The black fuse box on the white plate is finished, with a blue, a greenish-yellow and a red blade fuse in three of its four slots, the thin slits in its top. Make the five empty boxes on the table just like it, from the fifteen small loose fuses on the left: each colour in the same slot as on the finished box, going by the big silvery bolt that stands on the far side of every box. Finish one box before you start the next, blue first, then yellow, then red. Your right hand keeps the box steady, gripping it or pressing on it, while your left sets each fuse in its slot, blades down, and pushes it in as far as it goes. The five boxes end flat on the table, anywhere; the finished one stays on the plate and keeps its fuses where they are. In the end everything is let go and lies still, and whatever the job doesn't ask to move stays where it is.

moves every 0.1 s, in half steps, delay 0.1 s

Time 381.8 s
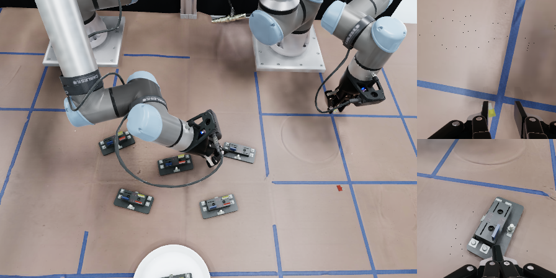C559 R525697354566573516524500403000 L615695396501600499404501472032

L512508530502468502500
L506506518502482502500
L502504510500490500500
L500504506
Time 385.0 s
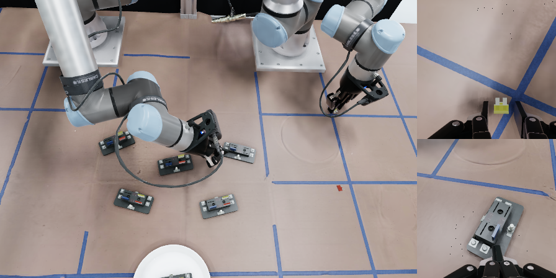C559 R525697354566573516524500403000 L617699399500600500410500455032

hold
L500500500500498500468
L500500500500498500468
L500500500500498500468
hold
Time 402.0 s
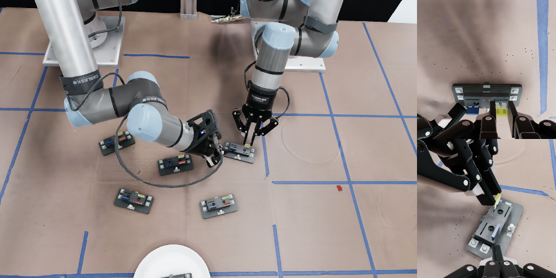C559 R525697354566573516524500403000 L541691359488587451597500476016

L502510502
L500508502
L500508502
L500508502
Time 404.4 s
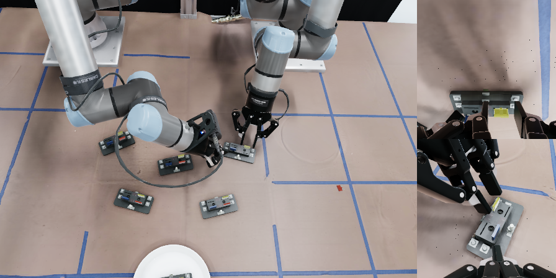C559 R525697354566573516524500403000 L541693359488587452597500476032

L500466498504488504500
L502468498508474508500
L504472496512464512500
L506474496516456514500
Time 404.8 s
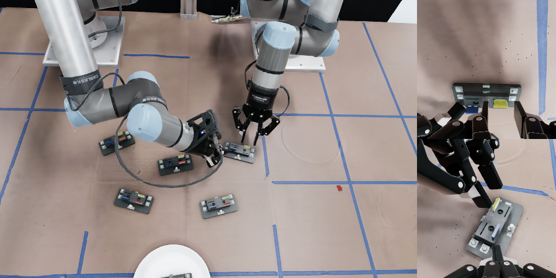C559 R525697354566573516524500403000 L541689359489588453598503482032

L506476496518450516500
L508476496518448516500
L508476496518448516500
L510476494516446516500
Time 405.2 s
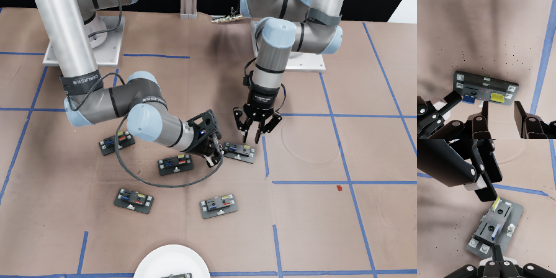C559 R525697354566573516524500403000 L542687359492590458599510503032

L512476494516446514500
L512476494516446514500
L510480494512458510500
L506486496508472508500
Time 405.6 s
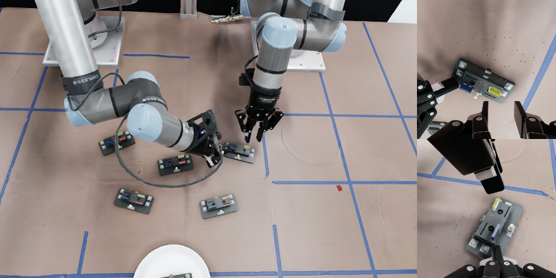C559 R525697354566573516524500403000 L544685358495593463596515525032

L502490496504484504500
L500494498502492502500
L500494498
L500496498
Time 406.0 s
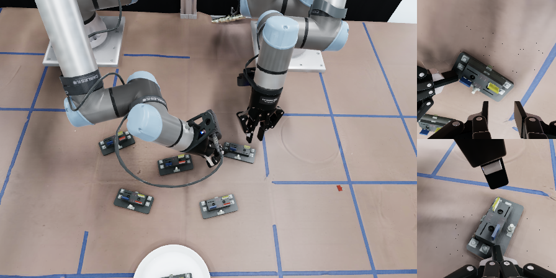C559 R525697354566573516524500403000 L544684358496594465594516532032

L500496498
L500496498
L498496498
L498496498
L498496498
L498496498
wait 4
L506500494500496502500
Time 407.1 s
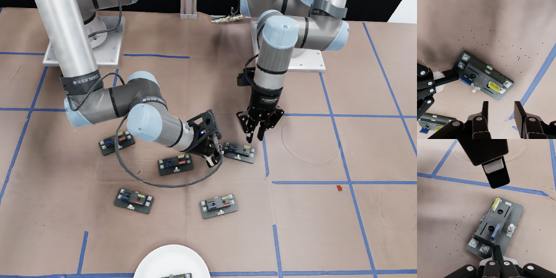C559 R525697354566573516524500403000 L544683358496593465593516532032

L520504482504486504500
L544510462510468508500
L573518441516448512500
L605524421522428514500
L633530405526410518500
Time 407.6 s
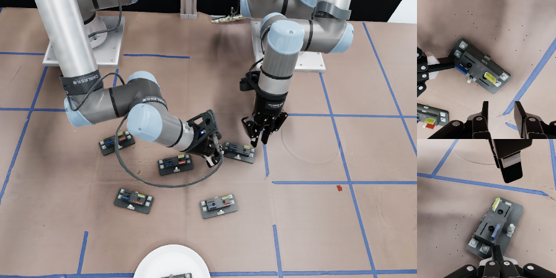C559 R525697354566573516524500403000 L550684353498595468587517546032

L661536399528396518500
L685538398530384520500
L701542404532378520500
L709542414532376518500
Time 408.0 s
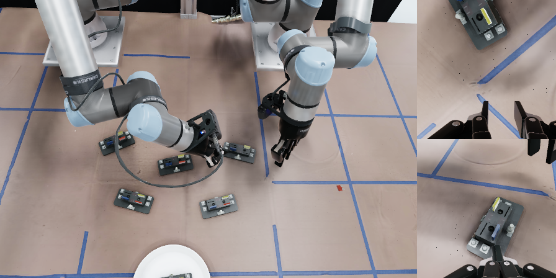C559 R525697354566573516524500403000 L569688340502598479558516580032

L709542428530378516500
L701538444528386514500
L680534460526398512500
L652530473522414510500
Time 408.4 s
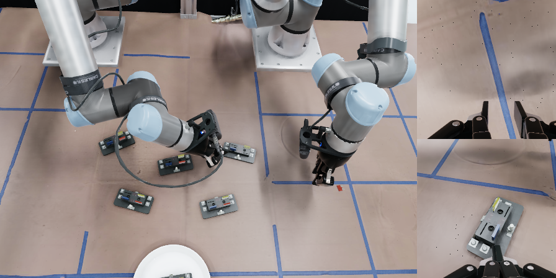C559 R525697354566573516524500403000 L593693331502600493511507599032

L614524483516436506500
L576516491512458504500
L544512496506476502500
L524508498504488502500
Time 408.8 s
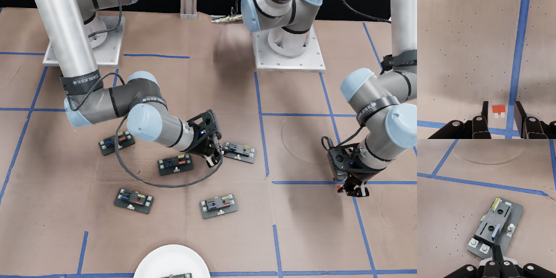C559 R525697354566573516524500403000 L606695329500600499486501599032

L512506500
L506504500
L502504502
L502504502
